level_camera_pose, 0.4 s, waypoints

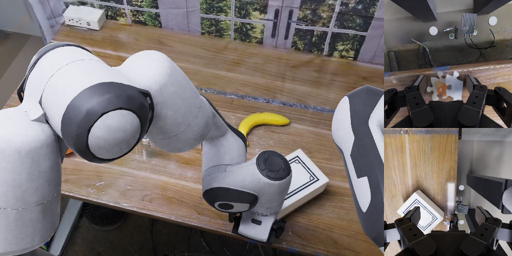R 351 685 377, 1 100 0, -23 0 -97, 85. L 157 990 400, 0 100 0, -94 0 34, 63. Camera 1003, 0 80 59, 100 0 0
R588671344501600500477500403085 L539747350500600500406500534063

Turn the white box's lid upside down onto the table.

L540716350500600500400500498063
